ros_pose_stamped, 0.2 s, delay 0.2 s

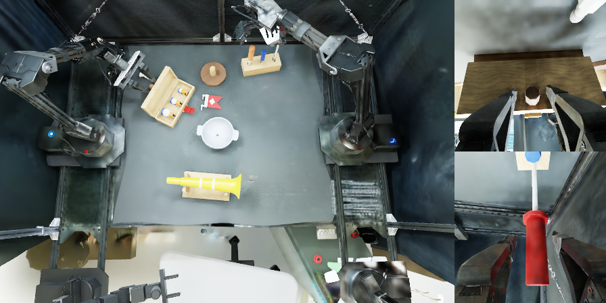R 325 -207 194, 4 -51 -86, 99 15 -4, 39. L 197 264 78, -33 -64 -70, 89 -46 0, 34. Camera -266 -8 1058, 21 -1 -98, -1 -100 1
right_pose: {position: {x: 0.3252, y: -0.2069, z: 0.1937}, orientation: {x: 0.624, y: 0.735, z: -0.187, w: 0.189}}
right_gripper: {position: 0.0390}
left_pose: {position: {x: 0.1972, y: 0.2639, z: 0.0779}, orientation: {x: 0.789, y: 0.477, z: -0.331, w: 0.203}}
left_gripper: {position: 0.0342}

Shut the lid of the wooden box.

right_gripper: {position: 0.0402}
left_pose: {position: {x: 0.1956, y: 0.2626, z: 0.0780}, orientation: {x: 0.790, y: 0.474, z: -0.332, w: 0.201}}
left_gripper: {position: 0.0341}
